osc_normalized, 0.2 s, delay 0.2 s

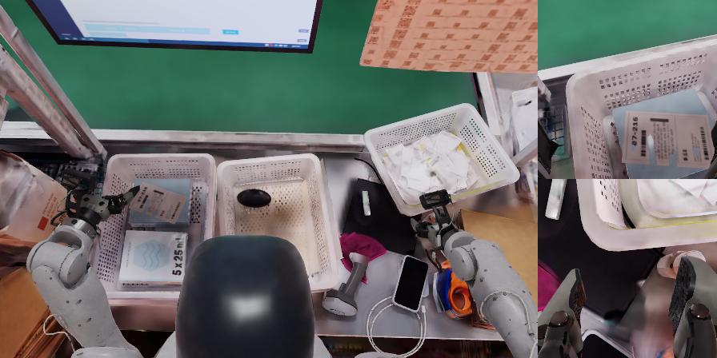R 436 -479 139, 66 16 -73, 26 -96 3, 67. L 460 357 307, 93 -24 -26, -25 -97 0, 121. Camera 42 -32 1259, 41 0 -91, 3 -100 1

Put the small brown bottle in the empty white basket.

[0.020, -0.072, -0.080, 0.012, -0.016, -0.070, -0.12, 0.000, 0.000, 0.000, 0.000, 0.000, 0.000, -1.00]
